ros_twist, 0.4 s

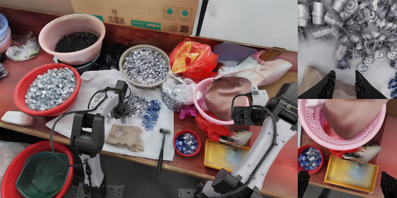R 261 -357 323, 45 0 -89, 2 -100 1, 94. L 380 168 55, 9 -2 -100, 35 -94 5, 28. Camera -83 5 947, 55 2 -84, 5 -100 0

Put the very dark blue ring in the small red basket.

right_twist: {linear: {x: 0.000, y: 0.000, z: 0.000}, angular: {x: 0.00, y: 0.00, z: 0.00}}
right_gripper: {position: 0.094}
left_twist: {linear: {x: -0.017, y: 0.003, z: -0.069}, angular: {x: 0.03, y: 0.18, z: -0.01}}
left_gripper: {position: 0.028}
